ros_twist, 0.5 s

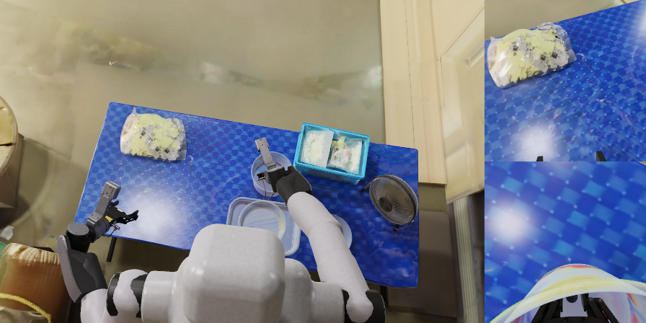R 478 -62 16, 33 12 -94, 36 -93 1, 22. L 269 421 174, 53 -22 -82, -41 -91 -1, 70. Camera 16 5 1548, 31 2 -95, 7 -100 0

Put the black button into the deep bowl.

right_twist: {linear: {x: 0.000, y: -0.001, z: -0.002}, angular: {x: 0.00, y: 0.00, z: -0.01}}
right_gripper: {position: 0.002}
left_twist: {linear: {x: 0.000, y: 0.000, z: 0.000}, angular: {x: 0.00, y: 0.00, z: 0.00}}
left_gripper: {position: 0.070}
